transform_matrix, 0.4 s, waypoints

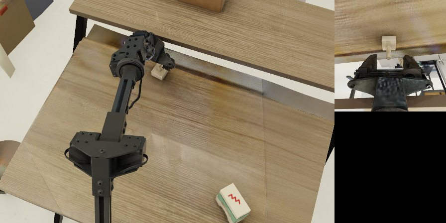R 492 107 63, 46 -7 -88, 17 99 0, 53. Camera 4 -102 847, 42 16 -89, 36 -93 0
matrix: -0.872 0.166 0.462 0.492 0.149 0.986 -0.073 0.107 -0.467 0.005 -0.884 0.063; gripper: 0.053

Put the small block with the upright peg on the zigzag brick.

matrix: -0.880 0.169 0.445 0.490 0.149 0.986 -0.078 0.108 -0.452 -0.002 -0.892 0.021; gripper: 0.050
